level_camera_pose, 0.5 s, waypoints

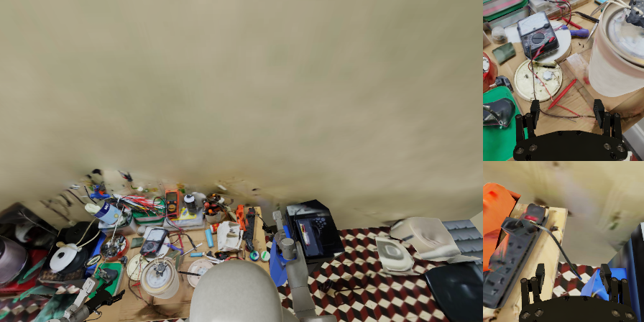R 167 1231 618, -20 58 79, 97 2 23, 69. L -554 1116 259, 37 61 71, 89 0 -46, 69. Camera 1321, 0 74 67, 100 0 0
R542808404480558579597502523069 L361779315537561571589500454069

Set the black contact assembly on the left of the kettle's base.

L373769319541562567585500448069
